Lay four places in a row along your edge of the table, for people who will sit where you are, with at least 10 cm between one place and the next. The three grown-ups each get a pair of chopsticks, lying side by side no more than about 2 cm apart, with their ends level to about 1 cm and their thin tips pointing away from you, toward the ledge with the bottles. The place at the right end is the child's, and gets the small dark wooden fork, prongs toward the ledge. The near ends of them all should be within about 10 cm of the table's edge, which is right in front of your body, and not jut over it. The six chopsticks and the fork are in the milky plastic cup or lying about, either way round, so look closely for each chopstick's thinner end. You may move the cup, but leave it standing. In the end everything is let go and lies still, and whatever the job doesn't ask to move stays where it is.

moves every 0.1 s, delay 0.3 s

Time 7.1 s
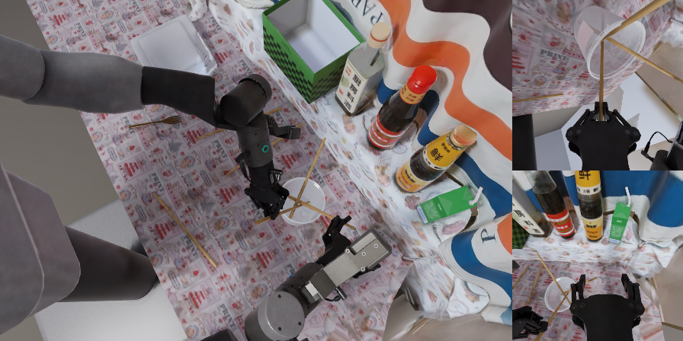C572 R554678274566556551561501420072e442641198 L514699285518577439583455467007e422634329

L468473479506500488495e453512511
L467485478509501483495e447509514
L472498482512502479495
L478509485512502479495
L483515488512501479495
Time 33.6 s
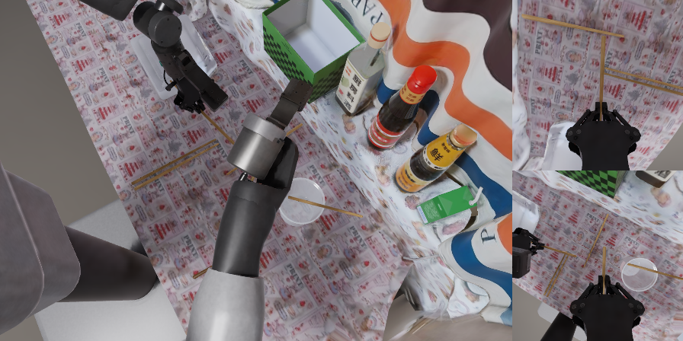C572 R509688317509595530586507450005e489630220 L472716355517596480423501436005e402598378

R478536488492511506497 L475501507501532501496
R476538489493512508497 L475502507500533500496e499499501
R475537491494512508497 L475503506500533500496e499501500
R477537491495512508497e497501504 L475505504500531501496
R479535492496512507497e500499504 L474508504501532501496
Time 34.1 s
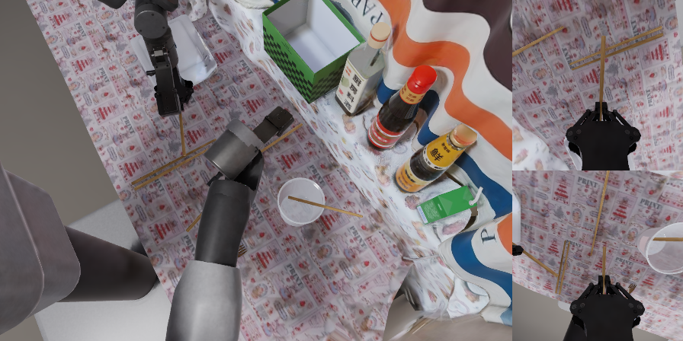C572 R495704312500599516573511432005e483633222 L459716356503597474400501493005e403593380

R484534491495510506497 L477509505501533501496
R486531494496509506497 L479511504500533501496
R488528496497509505497 L481513504500533501496
R494524496498506503497 L483517503500532501496
R496520498499503502497 L486520502500532500496e511514492
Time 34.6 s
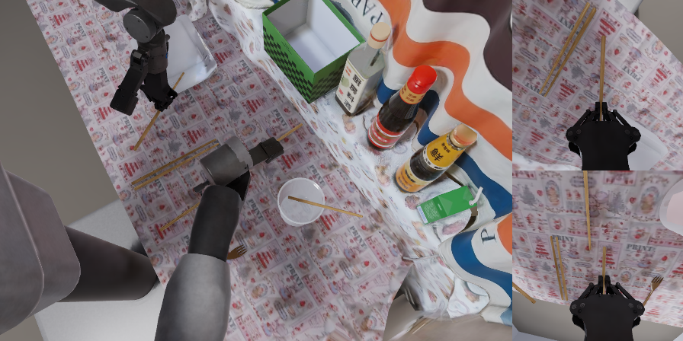C572 R485722308490599509556514418005e479635225 L446720358487597478414500551005e405594379

R498516499 L490523501500522501496e509517491
R499513500 L493524499500510501496
R500508500e506496504 L498518501500503500496
R501505500e507496503 L497511501
R503503500 L498505502
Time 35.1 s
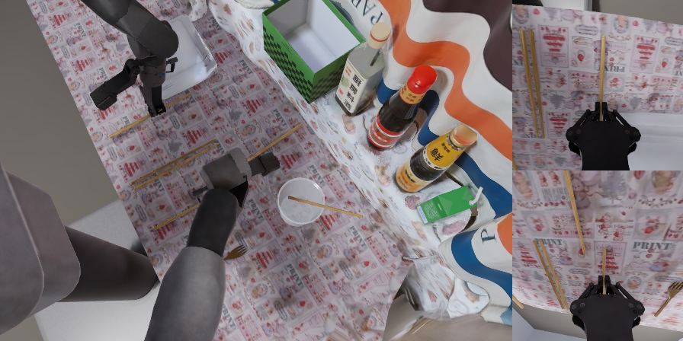C572 R482732307486599508549514414005e477635229 L440730359478597487449500586005e411598376

R502502499 L498502501
R500500500500500500514 L499501501501500501514
R500499501500500500506 L499500501501500501506
hold
L499500502
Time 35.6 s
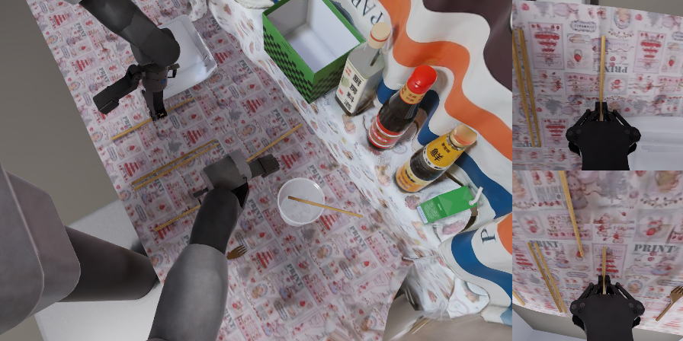C572 R482734307486599508549514414005e478634230 L440733359478597487450500587006e413602374

hold
hold
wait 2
R500491500 L500491500500500500512
R501482500 L501482499500500500512
R510473498502506493517 L516478492501500498508
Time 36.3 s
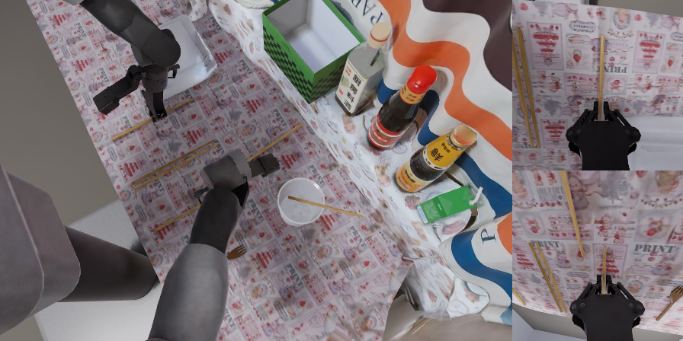C572 R482734307486599508549514414010e478634230 L440734359477597488450499587011e413601374

R519468495503512486517 L529478486502499496500
R530467489506516481511 L544483478502499494500
R540468487508518478500 L552489474502499494500
R546470481508518477500 L556494470502498494500
R545469483510517477500 L557495472503498494500
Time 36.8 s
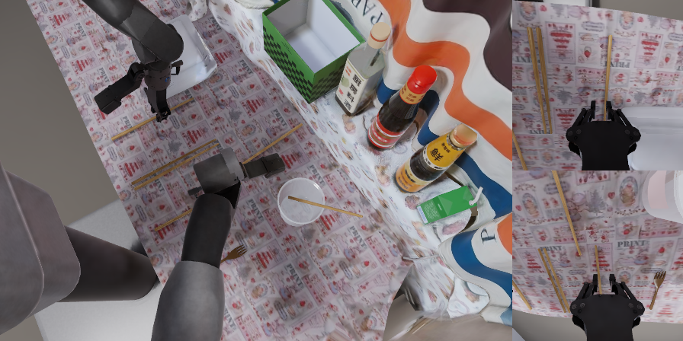C572 R488723305501599511540509409025e478636221 L446726356480597490449498586021e414598375

R546469482511517476500 L556496473504498494500
R545470482512516477500 L556496472503498494500e525514478
R543472483513514478500 L553496472503498494500e524514476
R542473482514513478500 L551497472502498494500
R538477484513512482500 L545497474502499495500
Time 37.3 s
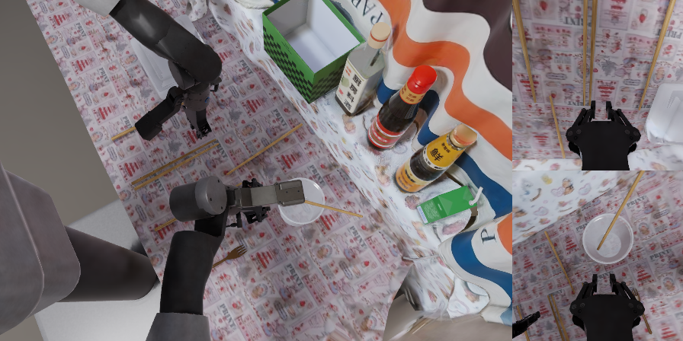C572 R514707297548586519512515402025e476637205 L473723343489599495446498584021e427601368

R534481486512510485500e485503490 L540497479502498496500
R530490491510508487500e484505498 L531499483502498497500
R524501493508507491500 L526499486502499497500
R514503497504504495500 L514500492
R505501498 L505500496
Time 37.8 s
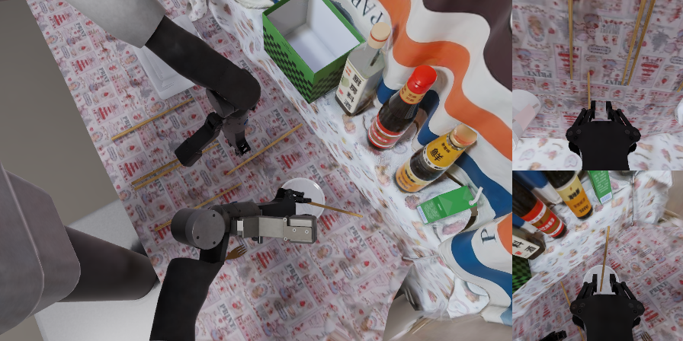C572 R534694290578559523500536407025e472637197 L495721332498600500443499582021e438605356

hold
hold
hold
R510506502 L500511499
R519512504 L500522498
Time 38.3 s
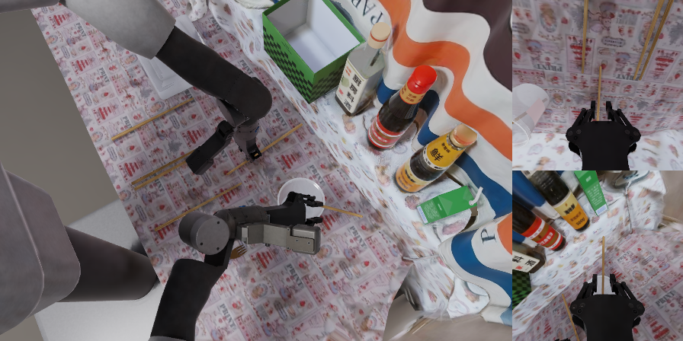C572 R538695289582553522498541409025e470638199 L500721329500600501442499582021e441607351

R523514503500501500493 L498527497499500501493
R522513504500501500493 L497526498499500501493
R517510503500500500495 L498520500500500500495
R514507502 L498515500
R509505501 L499509500
R506503501 L500506500
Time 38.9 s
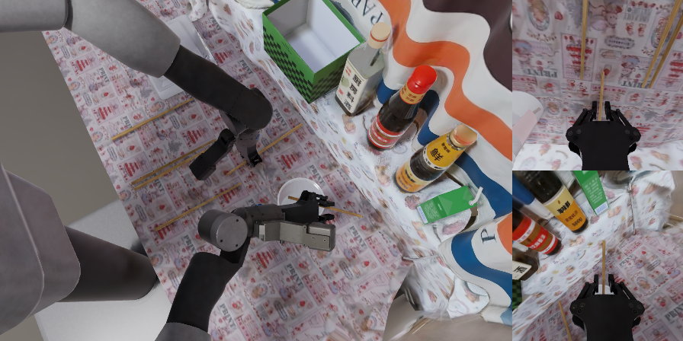C572 R546700291582553522498541409020e472638203 L501731328500600500442500582016e443611344

R503501501500500500491 L500504499500500500495
R501500500500500500491 L500503499500500500495
R501499500500500500484 L499502499500500501487
R501500500500500500489 L499501499500501501489
hold
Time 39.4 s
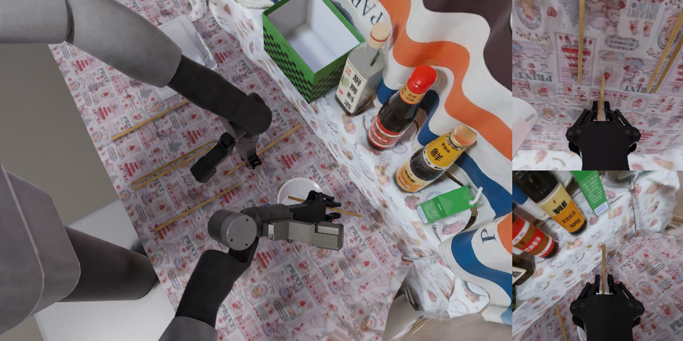C572 R550702292582553522498541409014e473638205 L500734329500600500442500581013e443614340

hold
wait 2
R501492499499500499497 L500494499
R503485498498500498497 L500488499
R508475496 L502478501e492493523
R512471493500500500497 L503472502e491490526
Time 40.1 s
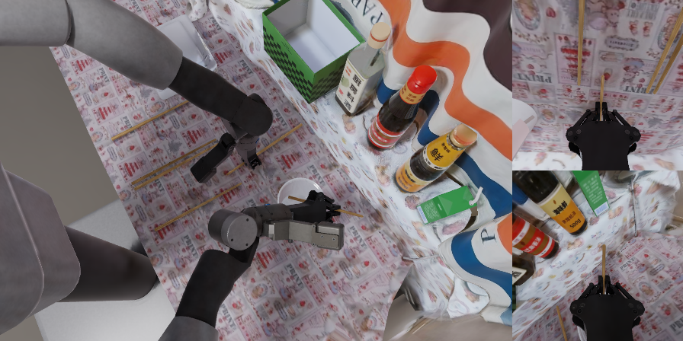C572 R550702291582553522498541409005e473638205 L500735328499600500443499582005e443614340

R523470486505500506497e507493477 L504481500
R531472480509500512497e508490472 L504492500
R535482475513501516497 L502499501
R533493477515501518497 L501499501
R529504479514501519497
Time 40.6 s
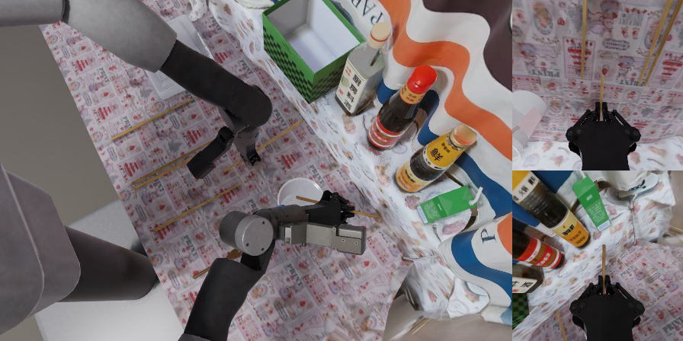C572 R556691288579557524496543410005e477635198 L500726328499600500443499582005e441611347

R527509481514501520497
R517507487507502511497
R510501492501502502497
hold
hold
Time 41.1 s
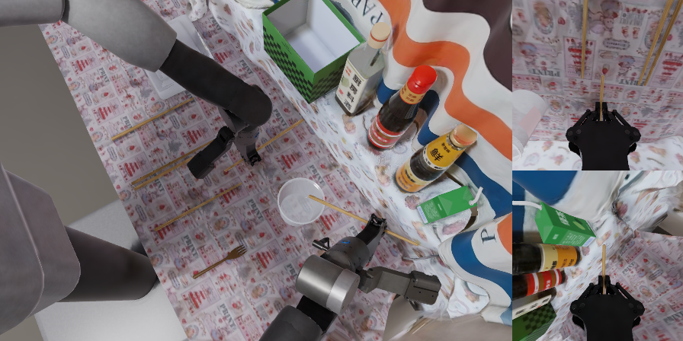C572 R569691279557572540479559422005e482630190 L500726328499600500443499582005e441611348

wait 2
R490503506498497502497 L494494505500486500497
R481504513497494504497 L487489510500472501497
R472504520496492505497 L482488512500468501497
R469503521496491505497 L482488509500469501497
R464502523495489506497 L481489509500469503497
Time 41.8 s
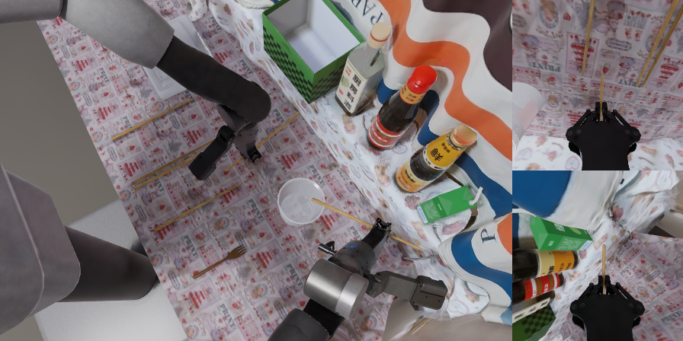C572 R568692279554574539478558421005e482630190 L499724330499600501432499573005e439611350

R462502523494488506497 L481491510499468504497
R460501525494488506497 L481493511500468504497
R458502524494488506497 L480494512500469504497
R458502524493488506497e498507518 L479495511499469504497
R459503524493488505497e498507521 L479496512498468505497
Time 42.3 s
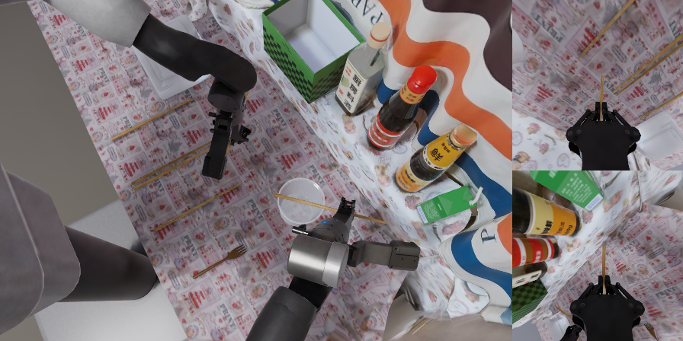C572 R551694289539583540487548413005e483630194 L490718336494600500403494522005e429611359

R459504523493488505497 L479498512498468506497
R458507519492488505497 L480499513498469506497e485499509
R457511517492488504497 L479500513497469505497e482499510
R457514514492488504497 L480501516497469504497
R458519508491488504497 L479502515497468503497
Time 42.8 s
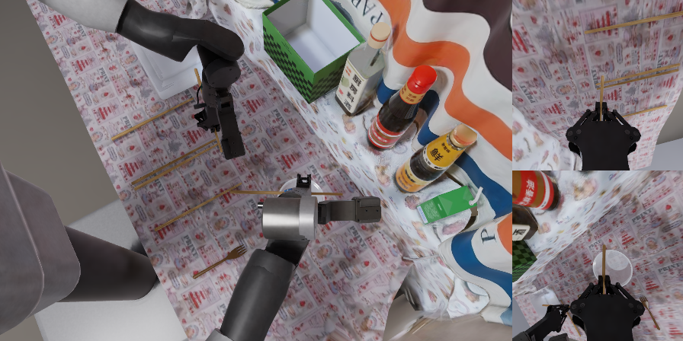C572 R530696300522591535502535406005e483633203 L480716342487599492407485465005e420612364

R460522504491488504497 L479503514497468503497
R460526500491488503497 L478504513497468502497
R460527499491488503497 L479504513498468501497
R462527498490488502497e501500516 L477506513500468500497
R463527498490489502497e501499517 L478507513501468499497
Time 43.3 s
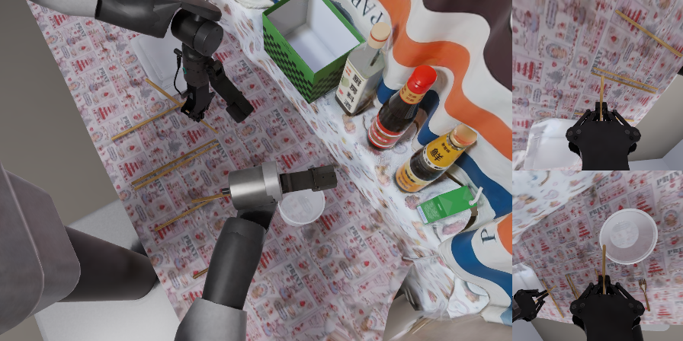C572 R509705305509597524520522404005e482634211 L471715350490597480442477421005e407614367

R467527498491489501497 L477508511502468500497
R468528497491489501497 L477509511504468500497
R475527497492491500497 L479513509507469501497
R481525499493492500497 L479515510510470503497
R489522499495494500497e502496516 L481519511513468504497e480527460
